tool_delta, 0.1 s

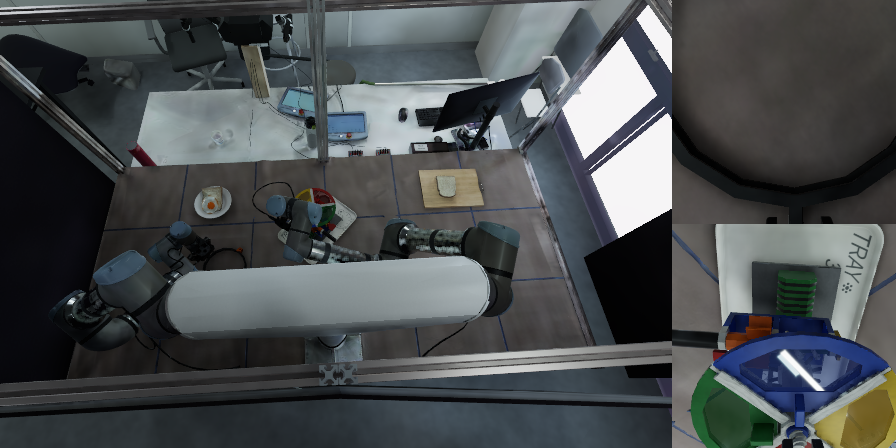R -132 1342 699, 28 87 42, -82 -1 57, 16. L -669 1620 581, 0 100 0, -56 0 -83, 31. Camera 1651, 0 91 42, 100 0 0

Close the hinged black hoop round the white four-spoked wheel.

R500500500500500500501 L501499504500500500499
